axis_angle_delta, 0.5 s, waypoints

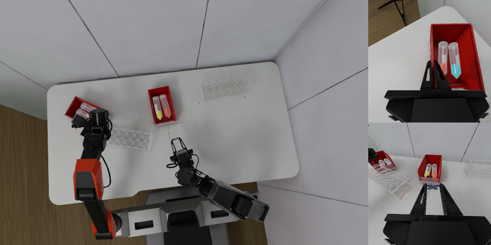R 336 -13 115, 95 24 -21, 24 -97 0, 28. L 469 389 69, 41 67 -62, 84 -54 -2, 6. Camera 223 -9 1245, 17 -4 -98, -12 -99 2

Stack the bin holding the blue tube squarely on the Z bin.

right position: 0.0 0.0 0.0; gripper: 2.3
left position: 3.6 0.6 6.6; rotation: -0.03 -0.04 -1.00 15.4; gripper: 0.0
